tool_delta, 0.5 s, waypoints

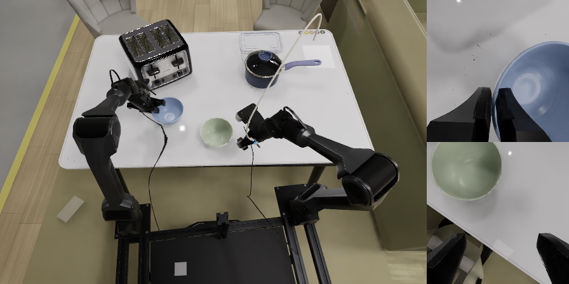R 122 777 430, -23 92 31, 81 0 59, 81. L -261 842 595, 21 95 24, 98 -20 -7, 4. Camera 910, -1 88 47, 100 2 0

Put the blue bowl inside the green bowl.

R500500500500500500501 L503500495500501499496
